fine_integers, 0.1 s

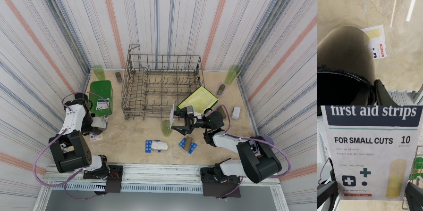R 198 -49 252, 0 99 11, 100 0 -2, 74. L 209 395 106, -1 13 -99, -100 -8 0, 8. Camera -165 10 952, 54 1 -84, 2 -100 0
19771,-4923,25156,-11382,-11167,-12389,7411,20852,39498,10575,-22449,20645,1513,811

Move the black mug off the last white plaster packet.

19752,-4925,25137,-11380,-11172,-12377,6928,22365,42963,12818,-23874,19110,1650,0
